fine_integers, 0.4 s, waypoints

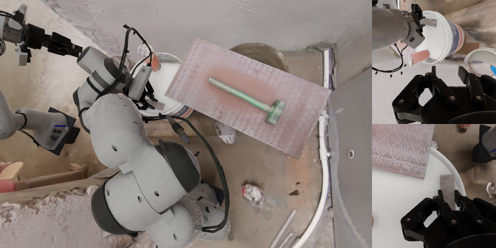R 315 -127 324, -9 -44 -89, -98 -10 15, 33. L 373 172 508, 20 -60 -77, -24 73 -64, 56. Camera 232 -503 1150, 7 24 -97, 40 -90 -19
31471,-12743,32444,20492,-17863,3116,3278,37339,17235,50761,-4449,28248,-10126,5598

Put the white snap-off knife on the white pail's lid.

32695,-12338,32855,20459,-18188,3788,5229,37329,17225,50765,-4468,28250,-10127,5612
